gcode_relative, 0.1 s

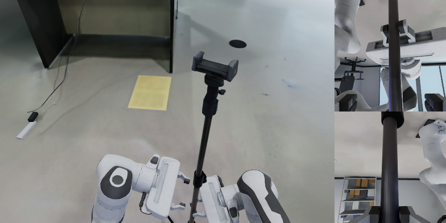R 334 -80 441, -12 96 -26, -99 -13 0, 20. L 337 -38 556, -25 -94 -25, 97 -26 0, 77. Camera -39 24 1276, 73 -2 -69, -3 -100 0

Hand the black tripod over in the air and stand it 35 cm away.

T1 G91 G1 X0.5 Y-2.6 Z0.1 A0.0 B0.0 C0.0 S11.9
T2 G91 G1 X1.6 Y6.3 Z2.1 A0.0 B0.0 C0.0 S77.6
